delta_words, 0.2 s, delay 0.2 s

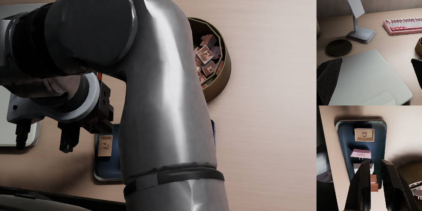R -218 642 205, 9 100 -4, 4 4 100, 11. L -459 518 231, 51 26 82, 86 -3 -52, 82. Camera 708, -22 92 32, 97 23 0

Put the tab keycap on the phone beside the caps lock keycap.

R right 17 up 11 away 19 tipaway 1 tipleft 1 close 1 L right 0 tipaway 0
